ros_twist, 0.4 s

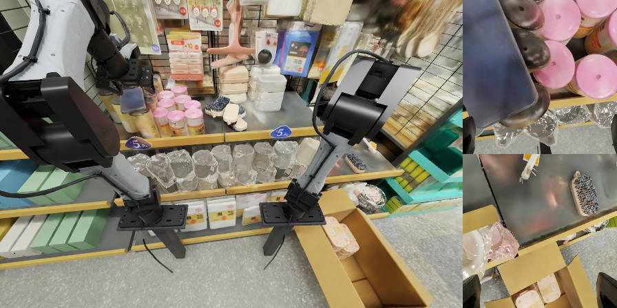R 275 -489 71, 30 -31 -90, -22 -94 25, 84. L 271 268 220, 47 -2 -88, 0 -100 2, 98. Camera -246 -2 469, 69 -4 -72, -4 -100 2

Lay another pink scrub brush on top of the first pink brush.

right_twist: {linear: {x: -0.014, y: 0.235, z: 0.127}, angular: {x: -0.04, y: -0.19, z: -0.15}}
right_gripper: {position: 0.084}
left_twist: {linear: {x: 0.000, y: 0.000, z: 0.000}, angular: {x: 0.00, y: 0.00, z: 0.00}}
left_gripper: {position: 0.098}
